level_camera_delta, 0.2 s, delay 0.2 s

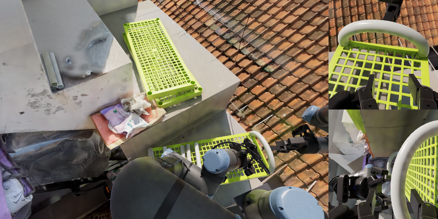R 492 765 289, -100 0 -1, 0 100 0, 49. L 362 776 238, 68 69 24, 34 0 -94, 49. Camera 911, -1 84 54, 100 1 0

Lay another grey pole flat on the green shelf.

R505499500500500500499 L500500500500500500499
